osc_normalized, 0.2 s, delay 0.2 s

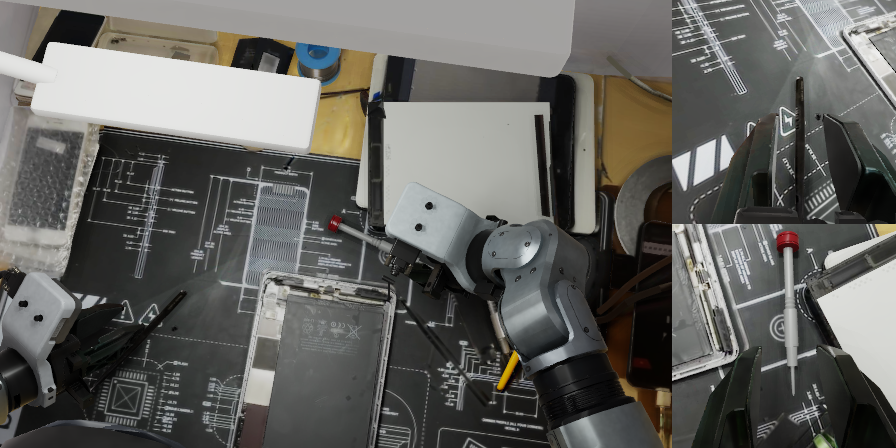R 323 -111 47, 15 54 -83, 96 -28 -1, 30. L 206 144 45, 62 -54 -57, -49 -83 25, 25. Camera 121 -73 819, 27 5 -96, 19 -98 0

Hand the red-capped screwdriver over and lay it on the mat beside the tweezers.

[0.000, 0.000, 0.000, 0.000, 0.000, 0.000, 0.27, 0.001, 0.001, -0.001, 0.000, 0.000, 0.000, 0.38]
